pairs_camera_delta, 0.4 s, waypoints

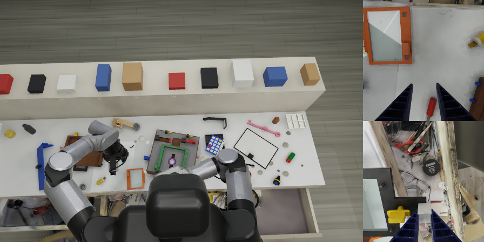R -83 382 1200, -1 45 89, -17 88 -45, 18. L -324 218 1299, 3 64 77, -99 11 -5, 37. Camera 1341, 1 -42 -91

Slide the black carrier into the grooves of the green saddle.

R: position x=-2 y=-3 z=+5 rotation rx=+0.2 ry=+0.2 rz=+0.4 grip=-18 | L: position x=+0 y=+0 z=+0 rotation rx=+0.0 ry=+0.0 rz=+0.1 grip=-1
